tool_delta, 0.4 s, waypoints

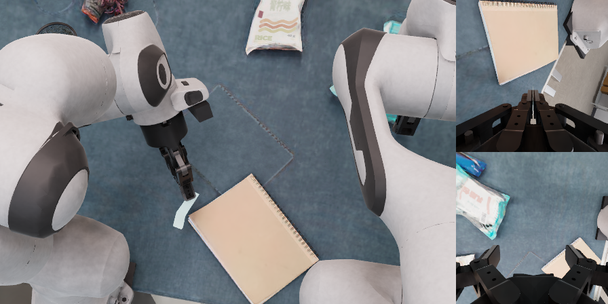R 271 1048 480, 1 100 0, -12 0 -99, 85. L -73 1234 397, 27 73 -63, 33 -68 -65, 2. Camera 1358, 0 94 35, 100 0 0

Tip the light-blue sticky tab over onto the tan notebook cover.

L537518535500517536498
